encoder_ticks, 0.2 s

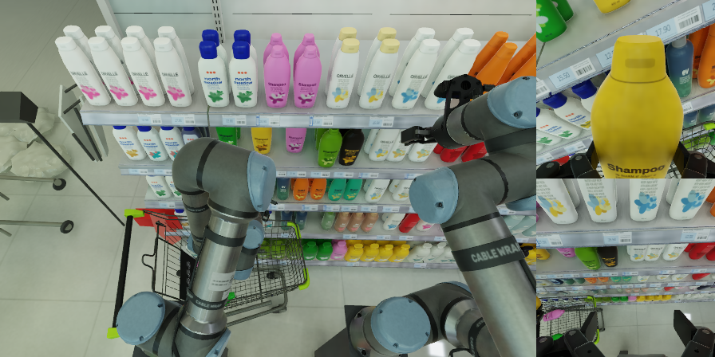R joints -72 -53 -112 -77 81 17, 376 -369 422, 49 -1 -87, -3 -100 0, 88. L joints -111 -138 -140 51 110 6, 456 89 -52, 72 10 -69, -19 -92 -33, 77. Camera -124 -7 1001, 55 2 -83, 3 -100 -1
1227,1443,771,1177,2968,2238,88,787,475,452,2632,3303,2122,77

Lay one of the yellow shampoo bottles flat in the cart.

1227,1443,771,1177,2968,2238,88,844,327,472,2642,3256,2296,38
